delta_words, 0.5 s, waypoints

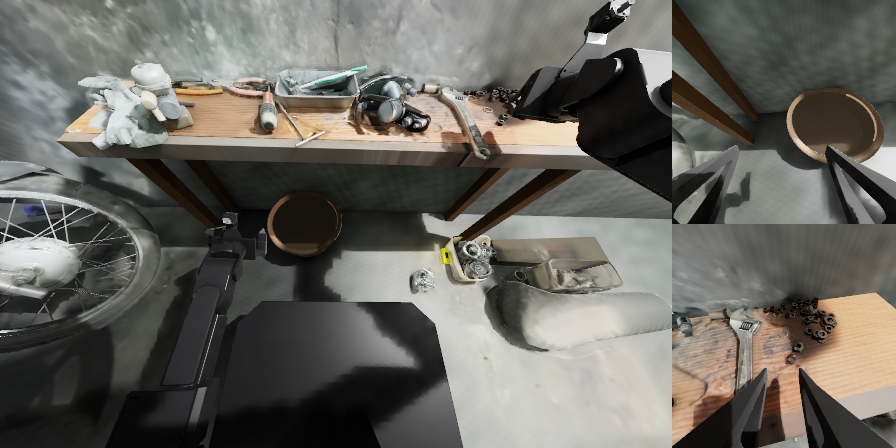R 382 199 400, 15 56 81, 98 1 -19, 35. L -258 501 260, -10 51 86, 98 17 1, 99. Base. Camera 267, 2 87 50, 100 -3 0

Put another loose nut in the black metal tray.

R right 17 down 23 away 12 tipnear 1 cw 2 tipright 1 open 1 L right 0 close 1
